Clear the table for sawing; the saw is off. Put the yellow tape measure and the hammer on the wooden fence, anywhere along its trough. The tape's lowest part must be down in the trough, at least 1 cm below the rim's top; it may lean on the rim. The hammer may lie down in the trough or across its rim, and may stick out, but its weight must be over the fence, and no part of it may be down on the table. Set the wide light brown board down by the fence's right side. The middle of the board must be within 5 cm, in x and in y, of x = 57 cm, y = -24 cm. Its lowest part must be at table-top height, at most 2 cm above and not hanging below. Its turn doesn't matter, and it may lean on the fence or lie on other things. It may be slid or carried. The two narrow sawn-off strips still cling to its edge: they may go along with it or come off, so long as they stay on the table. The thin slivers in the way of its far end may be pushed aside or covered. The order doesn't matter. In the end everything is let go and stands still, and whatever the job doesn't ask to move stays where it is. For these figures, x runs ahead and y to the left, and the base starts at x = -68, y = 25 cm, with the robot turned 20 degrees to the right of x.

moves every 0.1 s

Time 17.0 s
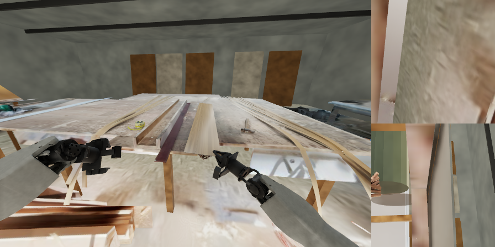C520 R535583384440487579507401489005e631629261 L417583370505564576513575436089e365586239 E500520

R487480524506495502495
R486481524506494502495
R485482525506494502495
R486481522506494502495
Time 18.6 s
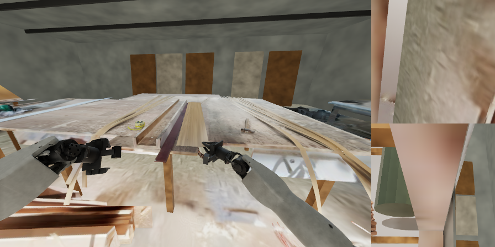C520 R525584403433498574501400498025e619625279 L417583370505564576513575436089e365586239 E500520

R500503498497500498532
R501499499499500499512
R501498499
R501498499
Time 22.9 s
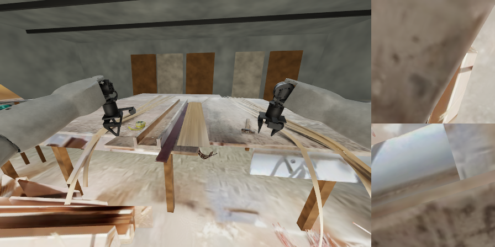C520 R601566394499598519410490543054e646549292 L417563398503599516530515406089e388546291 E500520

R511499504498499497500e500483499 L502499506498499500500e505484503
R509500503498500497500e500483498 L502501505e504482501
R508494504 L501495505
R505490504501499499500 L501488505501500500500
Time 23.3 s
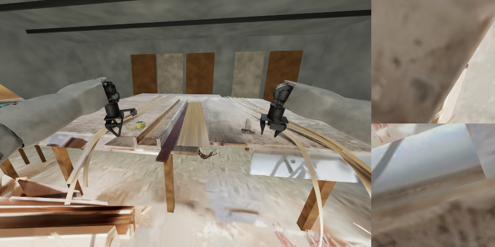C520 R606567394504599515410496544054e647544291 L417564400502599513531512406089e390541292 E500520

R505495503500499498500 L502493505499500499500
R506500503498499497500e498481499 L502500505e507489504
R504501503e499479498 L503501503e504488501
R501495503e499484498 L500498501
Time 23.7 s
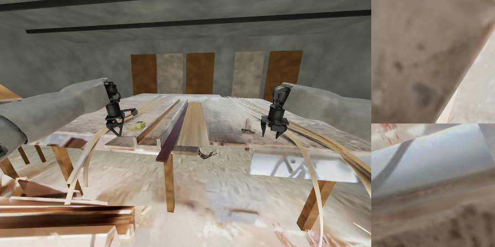C520 R608570394507599512410501543054e646540291 L417565401503599511531509405089e392538293 E500520

R499487503 L501493501
R498491502 L501494501
R498499502 L501498501
R498502501
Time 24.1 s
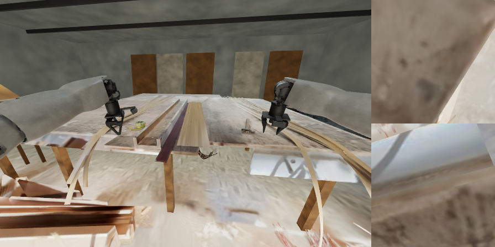C520 R608565395506599515410499543054e646538291 L417563401503599512531510406089e392537293 E500520

R499502501
R499502500
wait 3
B505500499
B510500499
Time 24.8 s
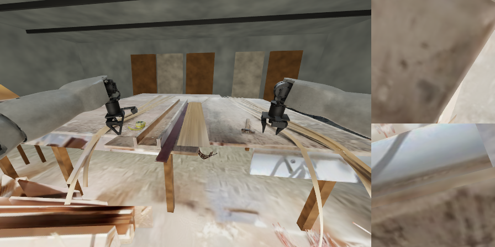C520 R608566395506599514410499543054e646538291 L418563401503599512531510405089e392537293 E500520

B515500499
B518500500
B520500500
B520500500
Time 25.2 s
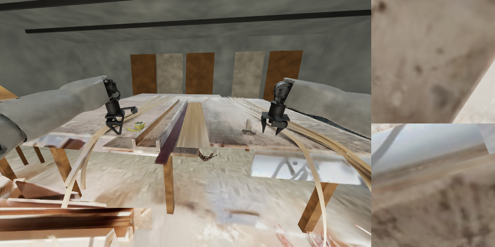C520 R609570392506599514409499542054e649542288 L419567396503599512532510406089e395541287 E500520

B520500500
B520500500
B520500500
B520500500
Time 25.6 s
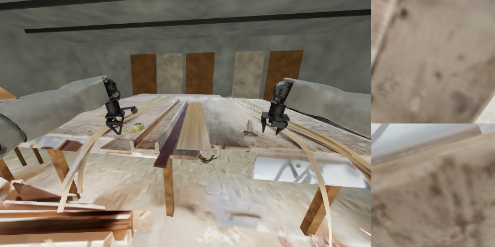C520 R605566393506599514410499543054e644539289 L415564399503599512531510406089e390538291 E500520

B520500500
B520500500
B520500500
B520500500
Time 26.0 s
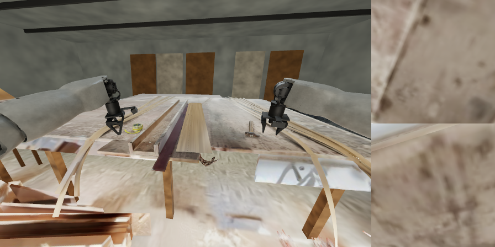C521 R602568395506599514410499543054e641540291 L412565401503599512531510405089e387539293 E500520

B520500500
B520500500
B520500500
B520500500
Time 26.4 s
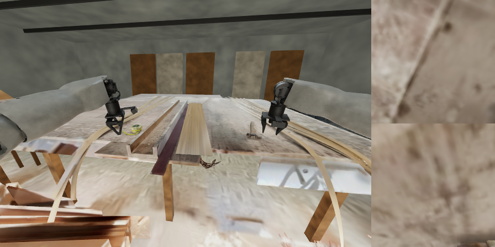C520 R607566396506599514410499543054e646539291 L417564401503599512531510406089e392538293 E500520

B520500500
B520500500
B520500500
B520500500
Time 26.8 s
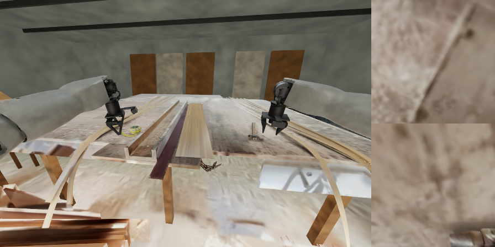C521 R605568394506599514410499543054e644541289 L415566400503599512531510405089e390540292 E500520

B520500500
B520500500
B520500500
B520500500
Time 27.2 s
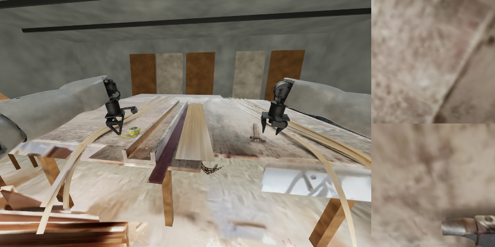C520 R605566398506599514409499542054e644539294 L415564403503599512532510406089e390538295 E500520

B520500500
B520500500
B520500500
B520500500
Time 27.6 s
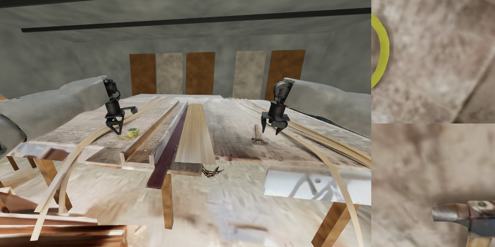C520 R610563393506599514409499542054e649536289 L420561397503599512532511406089e395535289 E500520

B520500500
B519500500
B519500500
B519500500
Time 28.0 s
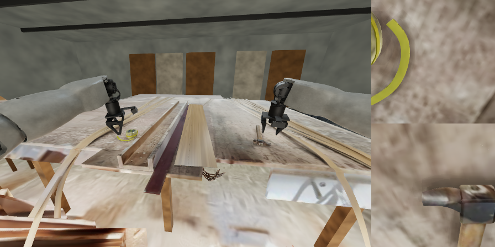C520 R608570398506599514410499543054e647542293 L418567403503599512531511406089e393542295 E500520

B520500500
B520500500
B520500500
B520500500
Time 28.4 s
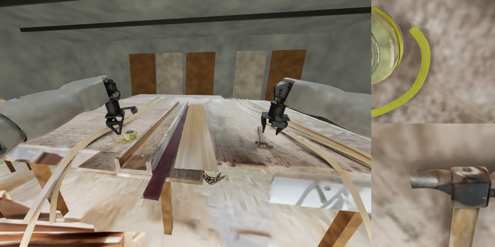C520 R606565394506599514410499543054e645538289 L416563399503599512531511406089e391537291 E500520

B520500500
B520500500
B520500500
B520500500
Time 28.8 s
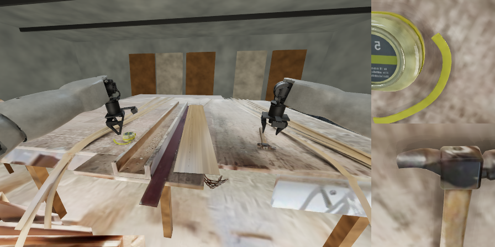C521 R607569393506599514409499542054e646541289 L417567397503599512532511406089e392541288 E500520

B520500500
B520500500
B520500500
B520500500
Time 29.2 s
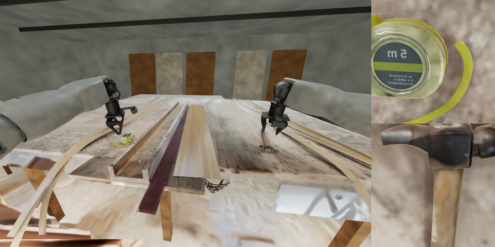C521 R606566393506599514410499543054e645538289 L416564400503599512531511405089e391538291 E500520

B520500500
B520500500
B515500500
B510500500
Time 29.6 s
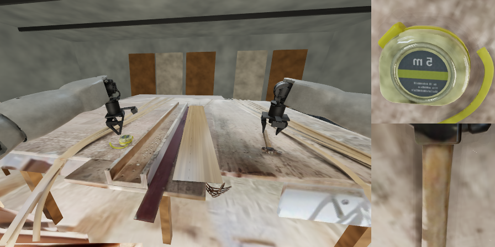C520 R604566394506599514409499542054e643539290 L414564399503599512532511406089e389538290 E500520

B505500500
hold
hold
hold
R503507505 L502507503496500499500
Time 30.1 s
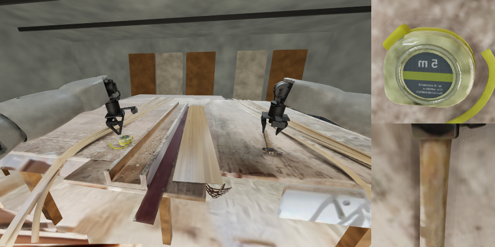C520 R604567395506599515409499542054e643539290 L414564399503599512532510406089e390538291 E500520

R505515509 L505515506493500498500
R507523512 L507523507493500499500
R507526511 L509529505495500499500
R504518508 L506524502496500500500
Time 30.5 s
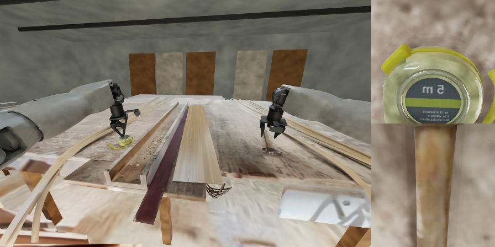C520 R606574399506599514409499542054e642542292 L417570402505600505532503405089e394540295 E500520

R502515505 L501520500
R501513504 L499517500499500500500
R502513504 L500516500
R502511503 L500514499499500499500
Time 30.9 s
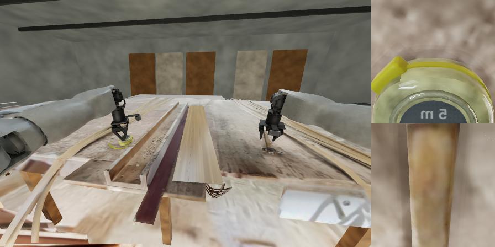C520 R607578400505599515409499542054e642544292 L416575402505600504532502405089e394542295 E500520

R502510502 L502512499
R501508501 L501512499
R501507502 L501510499
R501508502 L500509499499500500500
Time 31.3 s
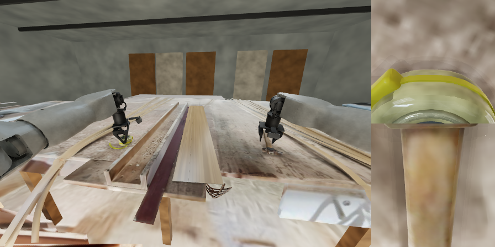C520 R607582401505599514409499542054e642545293 L417579402506600503531501405089e394544295 E500520

R501508501 L501510499
R500507501 L501509500
R500503500 L500506500
L501503499
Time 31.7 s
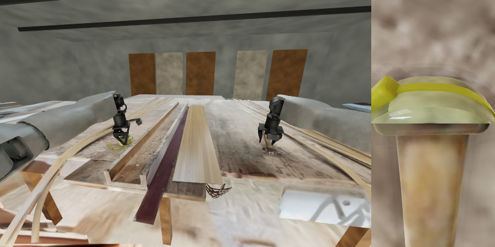C520 R607584401505599514409499542054e642546293 L417581402506600503531501405089e394545295 E500520

L501502499
hold
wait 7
R500500500500500500460 L500500500499500500460
R500500500500500500460 L500500500499500500460
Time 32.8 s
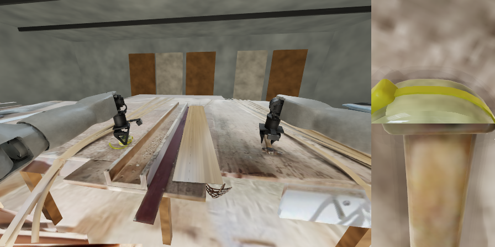C520 R608584401506599514409500542034e642546293 L417582402506600502532500405075e394545295 E500520

R500500501501500500460 L500500501500500500460
R498500501501500501474 L499500501500500500460
R498501500500500501474 L499500500500500500460
R499501500500500501475 L500500500500500500460
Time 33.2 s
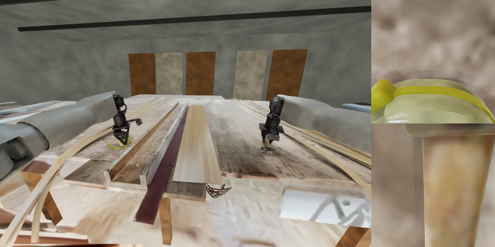C520 R608584401506599515409500542026e642546293 L417582402506600502532500405074e394545296 E500520

R493489498 L499487500
R486477496500499500490 L499474500501502500490
R475469493 L498462501502503500490
R467460494501497500490 L499449503504503499490
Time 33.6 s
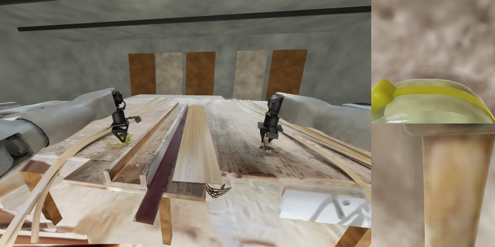C520 R603580399506599512409500542026e641544293 L416575401506600501530499404074e395542296 E500520

R462462494502496500490 L507452505504503499490
R462470493503497500490 L514461506503504500490
R472481494 L515475505502504500490
R473487493501498499490 L524485507501504500490
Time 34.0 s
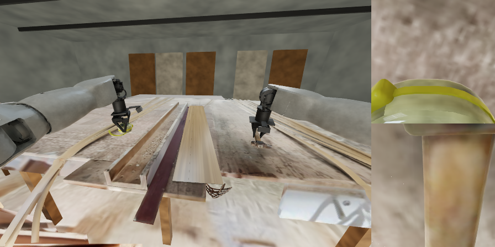C520 R590573396504599514407499538026e639540295 L419564403506600504526502403074e398535297 E500520

R470488492501497499490 L531492508501504500490
R473487493e493487503 L528495508501504500490
R468487493501497499490e492486504 L532496508501505500490
R466485492502498499490 L534497509500505500490
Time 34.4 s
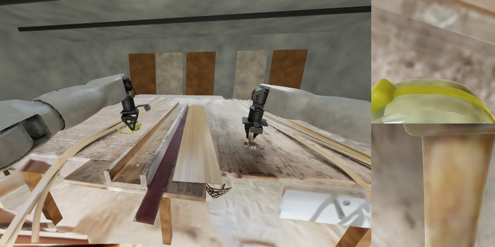C520 R578572392504599513406499535026e636537297 L431563406506600503520502402074e405534301 E500520

R470485493502498499490 L528498508500504500490
R469487492502497499490 L532497508501504500490
R467487493501497499490 L534497509501504499490
R472487494 L527497508501503499490
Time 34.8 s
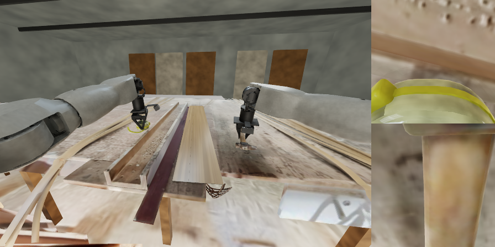C520 R568571389504599513405500533026e633536299 L441563409506600503516502401074e411534305 E500520

R469486493502498500490 L529497508501504500490
R466487491502497500490 L534497509500505500490
R472488493502498500490 L529497508500504500490
R469487493502497500490 L531501507500504500490
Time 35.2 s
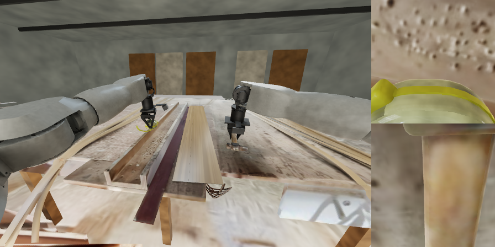C520 R555570385503599513404500529026e628534302 L453563413506600503510502401074e420534310 E500520

R466487492502497499490e484486507 L530505507500504500490
R470487493e485485506 L523506506500503500490
R468486493502498499490 L513514503
R466486492502497500490 L507521502499501499490
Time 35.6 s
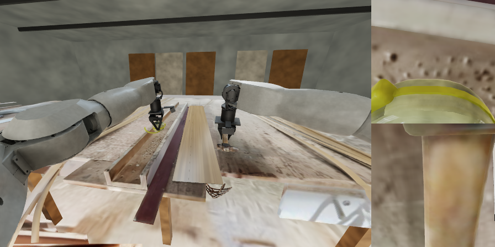C520 R543568382504599513403500526026e622530304 L461567414506600502506502400074e426535312 E500520

R471489493 L500520501
R469488492501498500490 L500519500498500500490
R466487491501498500490 L500518500
R469487493502497500490 L500513500
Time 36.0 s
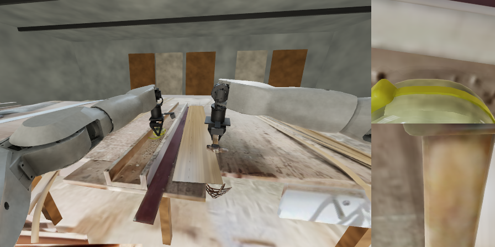C520 R533567379503599513403500524026e617529307 L460575414506600499506499400074e426539313 E500520

R469487492502497499490 L500506500
R467488491502498499490 L500503500
R472489493502498500490 L500503500
R469488492501497500490e480486505 L500502500
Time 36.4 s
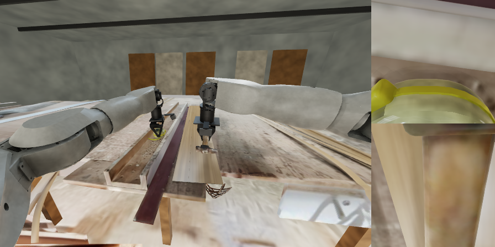C520 R520566375502599513402500519026e609527310 L461576415506600500506500400074e425540313 E500520

R466487492e477484505
R472486495502499499490
R468487493503497500490 L500498500500500500515
R466489491502497500490 L500496500500500500515
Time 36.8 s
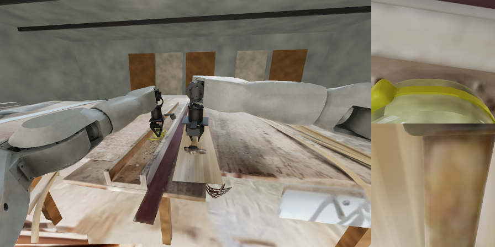C520 R508565371502599514401500516026e601523312 L461576415506600500506500400079e425540313 E500520

R472490493 L500497500500500500514
R470489494 L500485500502500500505
R466488492501499500490 L499472500503500499500
R471489494 L500469501504500499500
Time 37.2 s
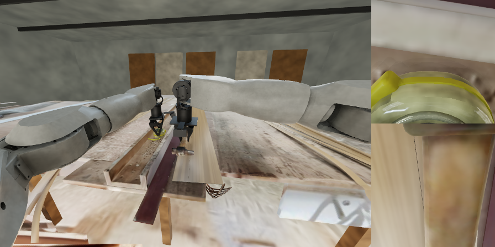C520 R496564368502599514401500514026e592522314 L461572415507600502506502400089e425538312 E500520

R469490492502498500490 L494467501505500499500
R467491492e473488501 L488469500504500500500
R472491494e476487500 L487475500503500500500
R470490494 L478485500503500500500
